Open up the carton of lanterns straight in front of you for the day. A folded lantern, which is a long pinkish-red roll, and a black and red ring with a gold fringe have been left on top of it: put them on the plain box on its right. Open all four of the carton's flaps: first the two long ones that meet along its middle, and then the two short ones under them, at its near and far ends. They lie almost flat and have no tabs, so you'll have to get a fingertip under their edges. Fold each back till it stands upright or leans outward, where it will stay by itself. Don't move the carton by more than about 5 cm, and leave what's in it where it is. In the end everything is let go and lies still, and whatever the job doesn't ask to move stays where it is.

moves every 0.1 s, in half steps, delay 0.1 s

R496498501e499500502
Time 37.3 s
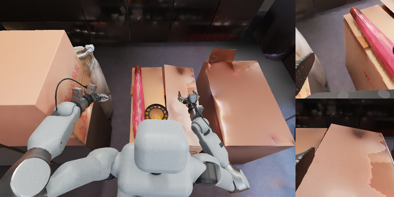C559 R574744411489526596599500512101e627753265 L443708385527559576595494471100e426615252

R487496506500498506500e499502511
R471492513500496513500e497506524
R456486520499496519500e495508539
R440482524499494523500e493510552
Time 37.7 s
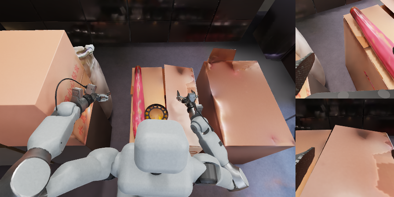C559 R570743413486526596599506513101e627753269 L443708385527559576595494471100e426615252

R426476526497490526500e492508563
R414474528494488529500e491506574
R404468529492488530500e491500586
R393466526490486530500e489494595
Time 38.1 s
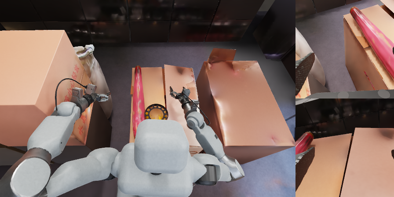C559 R554740417474526593595526519101e625754281 L443708385527559576595494471100e426615252

R382466519488482529500e488486600
R376470512485480526500e488476604
R375474507481480520500e487466608
R374480496478480517500e487454610
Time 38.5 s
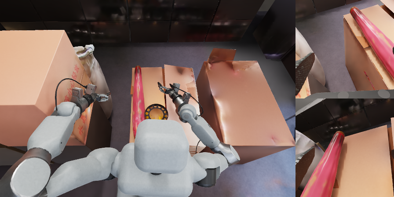C559 R530734419457529586584547526101e623751301 L443708385527559576595494471100e426615252

R377486487476480511500e487444608
R387496478474482504500e486432605
R400502472474482497500e484424601
R412510466472484492500e484414593
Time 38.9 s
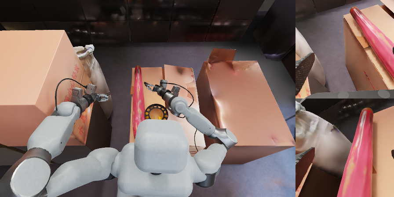C559 R505734415444541572577559526101e620740322 L443708385527559576595494471100e426615252

R433520464471488488500e484408584
R449524463474490483500e485404574
R471528465475494478500e486402563
R486528467477498478500e485402553
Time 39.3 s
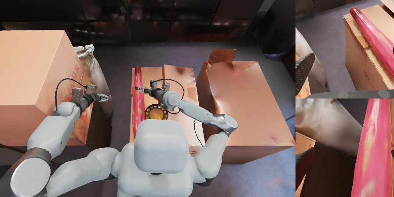C559 R493738405443560556580557520101e617722337 L443708385527559576595494471100e426615252

R501528470479500477500e487406541
R513528475480502477500e487414533
R520520482485504477500e489422524
R523516485488504481500e489432518
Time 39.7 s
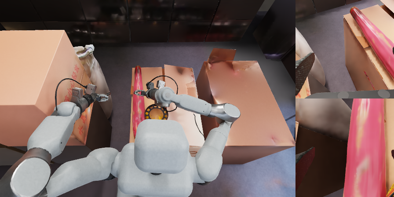C559 R494744398453577544588547512101e615705345 L443708385527559576595494471100e426615252

R523512487489504485500e493444512
R520508492492504488500e494458508
R510502499496504493500e495476506
R504500501e497490503
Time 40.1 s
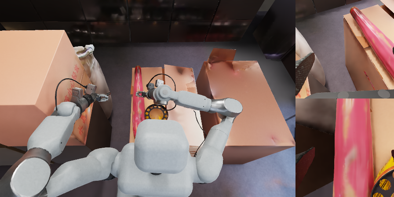C559 R498746395462584540592538506101e613695348 L443708385527559576595494471100e426615252

hold
hold
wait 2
R491526513
R482552524
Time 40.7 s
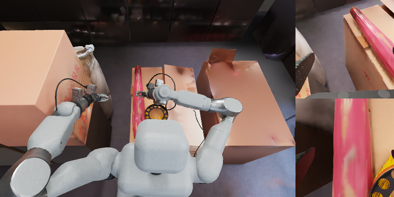C559 R498747396463584540592538506101e613694348 L443708385527559576595494471100e426615252

R479572527
R486550517
R484548517e483538505
R476554524e475544508
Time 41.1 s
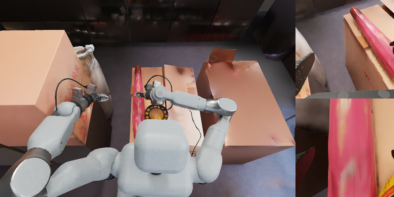C559 R494757401464584540593538505101e609699350 L443708385527559576595494471100e426615252

R473566523
R480552518
R486540515
R492522507500498500460
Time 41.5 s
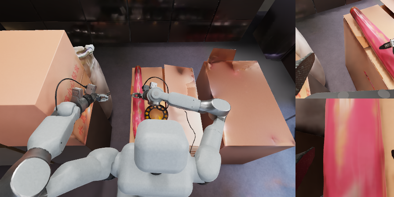C559 R490767405463584540592538505101e605705351 L443708385527559576595494471100e426615252

R498510501500498500460
R500502500500500500460
R500502500500500500460
R500502500500500500460
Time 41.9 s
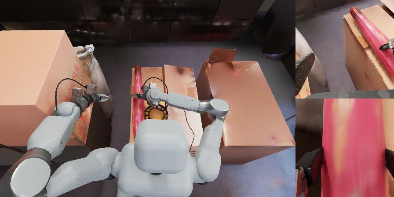C559 R489768406463584540592538506075e604706352 L443708385527559576595494471100e426615252

R500502500500500500460
R500468500
R500432500
R497402503
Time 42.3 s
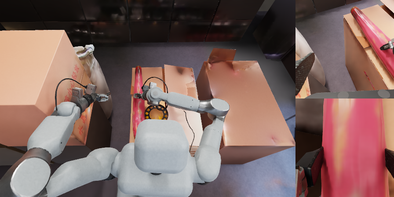C559 R490766405464585539593537505074e604705352 L443708385527559576595494471100e426615252

R493394506e494468508
R492398502e492470507
R490400503
R493434504
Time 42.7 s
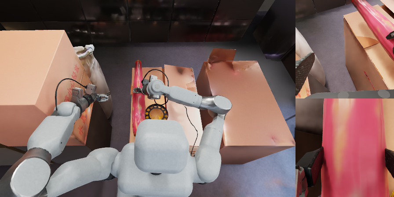C559 R490748405464585539593537505074e603699353 L443708385527559576595494471100e426615252

R497470505
R498494501
R498494501
R498494501
R498494501
R498494501
R498496501
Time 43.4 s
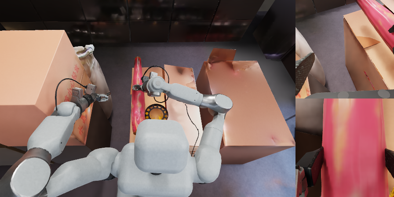C559 R490743405463584540593537506074e603696354 L443708385527559576595494471100e426615252

hold
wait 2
R530500501501498496490
R560500505502496491490
R580500509503496489490
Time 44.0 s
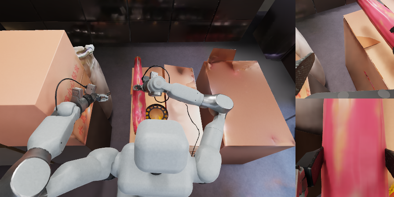C559 R493743405464585539593536507074e604695353 L443708385527559576595494471100e426615252

R552500505502498493490
R551500503502498491490
R563502502503494489490
R580500509503496489490
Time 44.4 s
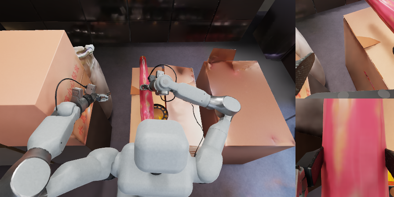C559 R505742407469586540595529511074e612693349 L443708385527559576595494471100e426615252

R554502505502498493490e533476478
R551502503502498491490e533470478
R563502502503494489490
R580502507503496489490
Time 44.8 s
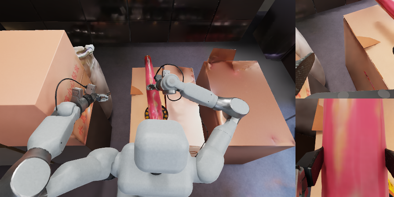C559 R517742408473588540596523514074e619690344 L443708385527559576595494471100e426615252

R554502505502498493490
R551502503502498491490e528470475
R564502504503494489490e532462467
R582500509504496486490
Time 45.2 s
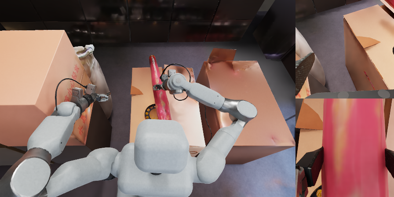C559 R529742409477589541597517518074e625687339 L443708385527559576595494471100e426615252

R556502504502498491490
R551502501500498494490
R564502504502496491490e529472464
R582502509503496489490e533466457
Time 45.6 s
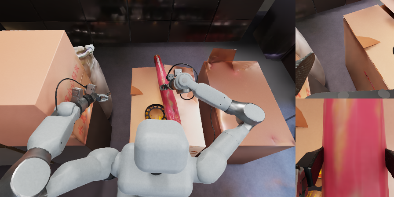C559 R541742410482589541597510521074e631683333 L443708385527559576595494471100e426615252

R556500506503498491490
R556502504502498491490
R563504502501496489490
R586500509504498486490
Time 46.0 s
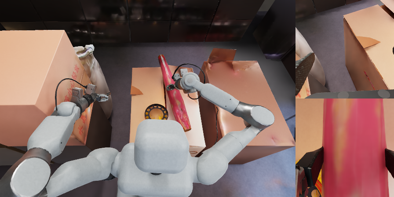C559 R552742411486590542597504525074e635675326 L443708385527559576595494471100e426615252

R562498506503500491490
R566500503501500489490e492416461
R570504504501496489490e483404457
R591498510504498484490
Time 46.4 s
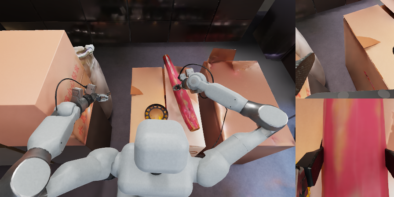C559 R564742412490590543596498528074e635659318 L443708385527559576595494471100e426615252

R567498507503500489490
R557500504502498491490e488456474
R566502505503496491490e483450472
R586500509504498486490
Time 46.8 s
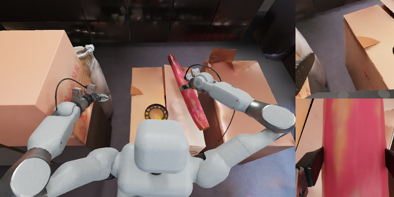C559 R576742413495589545595490531074e632647311 L443708385527559576595494471100e426615252

R560500505502500491490
R556502504500498494490e490476482
R567500507502496491490e490472480
R586498509504498486490
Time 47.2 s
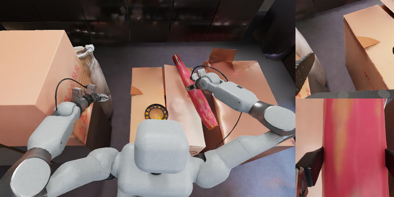C559 R589742414499589546593484533074e631641307 L443708385527559576595494471100e426615252

R558500505503500491490
R555504502502500493490e490480486
R566502505502496491490e483472486
R588498507502496487490
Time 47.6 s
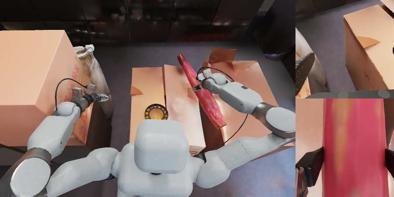C559 R601742415504588548591477535074e631639304 L443708385527559576595494471100e426615252

R561500507502500491490
R556500504502500493490e482476495
R564500506503496491490e475468495
R587500505504496486490
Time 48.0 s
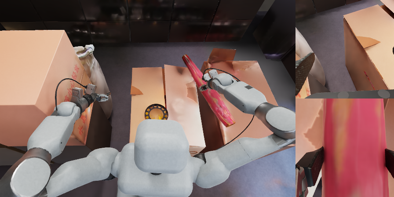C559 R612741417508587549588471538074e629635302 L443708385527559576595494471100e426615252

R561502502502500491490
R557502504500500494490e476478505
R567500507502498493490e471474507
R590498506503498489490
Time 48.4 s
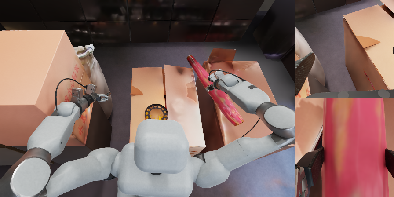C559 R624742418512585551585465540074e626632301 L443708385527559576595494471100e426615252

R561500502502500493490
R556500506
R567500507
R588502507
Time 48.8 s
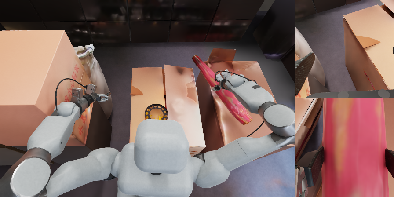C559 R636741419514584552583462541074e625632301 L443708385527559576595494471100e426615252

R561504502
R558504505
R564508506
R587510505
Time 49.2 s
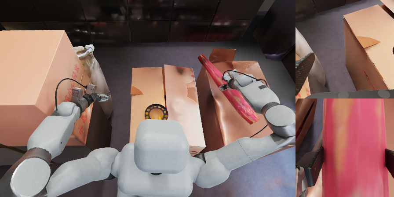C559 R648741420514584552583462540074e628634301 L443708385527559576595494471100e426615252

R561508502
R559510503e527532498
R564516506e534542500
R581520505
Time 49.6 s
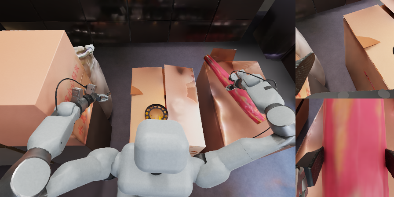C559 R660743421514584552583461540074e631638302 L443708385527559576595494471100e426615252

R556510506
R556516504
R562530504e524542511
R578538502e527554513
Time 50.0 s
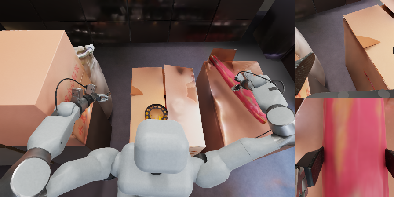C559 R671746422514584552583461540074e635644304 L443708385527559576595494471100e426615252

R553524503
R543530506
R543546506
R556564498
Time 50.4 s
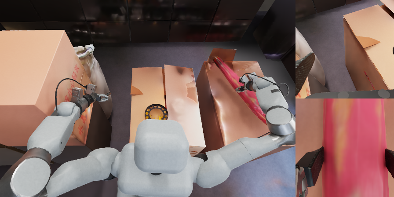C559 R681752423514584552583461540074e638651306 L443708385527559576595494471100e426615252

R543544496
R527546500
R518560503
R520580496
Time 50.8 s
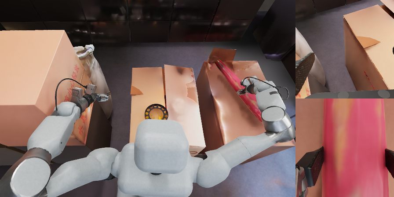C559 R687761424514584552583461540074e639658311 L443708385527559576595494471100e426615252

R519556492
R513536496
R508530498
R505524494498500501527
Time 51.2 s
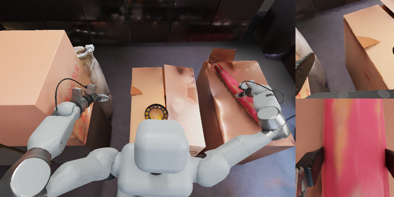C559 R689771424515584552583461540074e639663314 L443708385527559576595494471100e426615252

R504514493498500501527
R504510493498500499524
R504508493498500499509
R502510493e505506494
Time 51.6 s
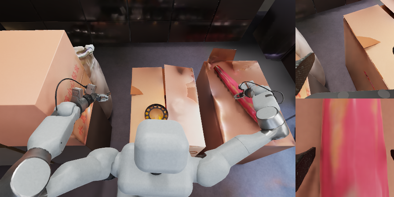C559 R690772424514584552583461540099e639664315 L443708385527559576595494471100e426615252

R502510493e507506494
R501506496
R503504495
R496472480
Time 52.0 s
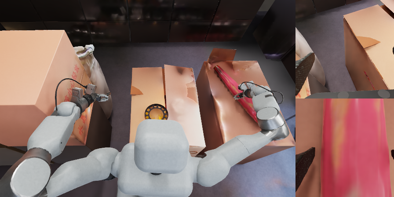C559 R690773423515585551583461540100e640664313 L443708385527559576595494471100e426615252

R489442464
R485422458
R481422458
R479424458
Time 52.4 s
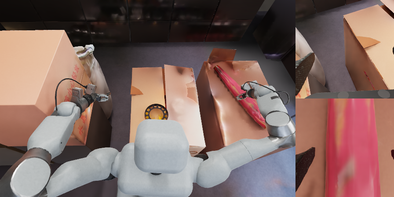C559 R689762416515585551583461540100e642658304 L443708385527559576595494471100e426615252

R480422460
R487452477e516498441
R494482493e515514468
R492500502
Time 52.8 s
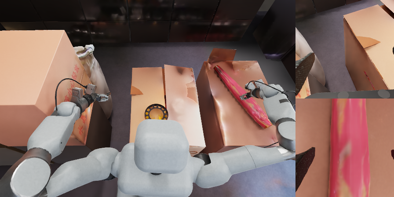C559 R687751409515585551583461540100e643653292 L443708385527559576595494471100e426615252

R495494504
R497496503
R499498502
hold
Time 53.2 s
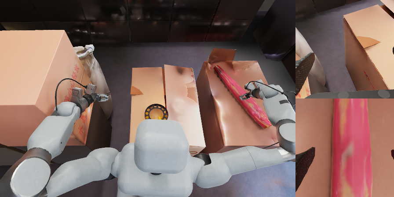C559 R686751409515585551583461540100e644654291 L443708385527559576595494471100e426615252

hold
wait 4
R479488513500496500500e497494503
R415462544500482500500e482474522
R319430584496460499500e459448550
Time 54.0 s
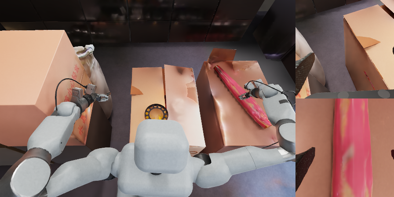C559 R683750411513585551582462542100e643653293 L443708385527559576595494471100e426615252

R222414603491438498500e435432576
R306448563494458500500e455456551
R263466540489452499500e443456561
R166484509477430499500e413450587
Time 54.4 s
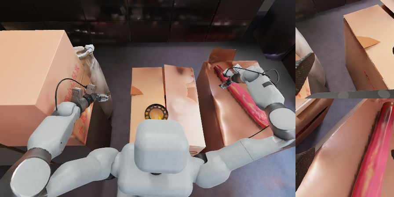C559 R641737427498587549565464567100e633643304 L443708385527559576595494471100e426615252

R223478509485442498500e427458568
R230506463480442498500e424470567
R182536402467430495500e400476584
R240522422476442497500e415478565
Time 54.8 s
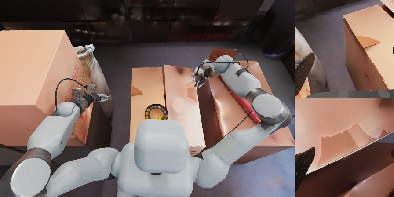C559 R583736425482594530529476593100e619636317 L443708385527559576595494471100e426615252

R290532394476448497500e424492554
R295542359471444494500e417498558
R281542336469438493500e403496559
R381528390480464496500e443502534
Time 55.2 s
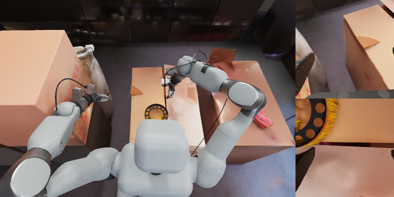C559 R535742401478598503488495599100e601633330 L443708385527559576595494471100e426615252

R456512457493486498500e479502513
R491502490
hold
hold
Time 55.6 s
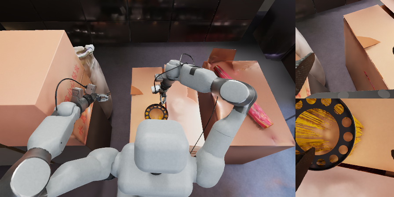C559 R525745392480598495478501597100e595634334 L443708385527559576595494471100e426615252

hold
R489530493500500500488
R479558487500500500488
R477570478498498501491
R481570485498498501481
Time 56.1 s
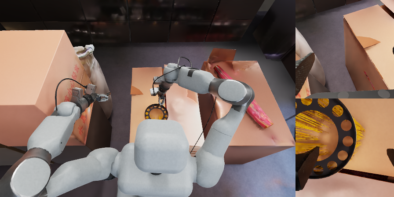C559 R522752391479598496478500597090e594636337 L443708385527559576595494471100e426615252

R483572491498500501483
R489556493498500499487
R493538492498500499486
R496526499500500500489
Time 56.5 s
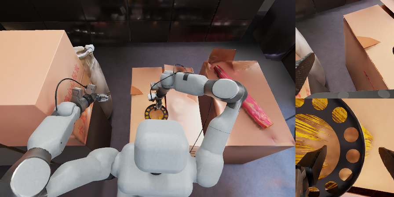C559 R520763390480598495477501597071e592641342 L443708385527559576595494471100e426615252

R498516499500500500460e505516509
R499506498500500500460e506510505
R498498499500500500460
R500500500500500500464
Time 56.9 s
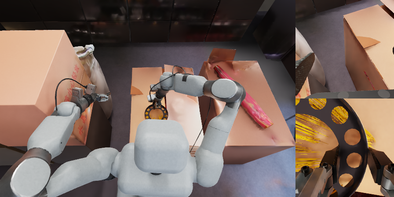C559 R519766389480598495477501597034e593643343 L443708385527559576595494471100e426615252

R499500502500500500469
R499498502500500500469
R499498502500500500469
R501458502
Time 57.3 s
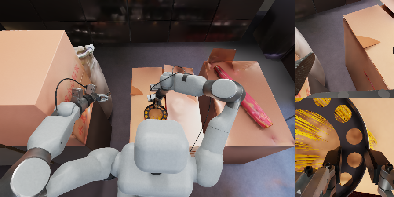C559 R519766389480598495477501597031e592642343 L443708385527559576595494471100e426615252

R499414502
R498386513
R500386515
R501432510
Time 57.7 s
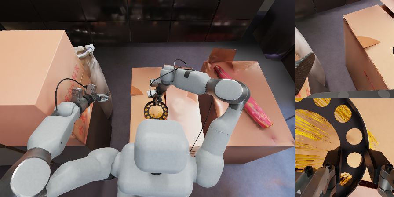C559 R519751389480598493477502597031e593637338 L443708385527559576595494471100e426615252

R498474509
hold
hold
R519494515501504502490e513500494
R573478553505512503490e538500480
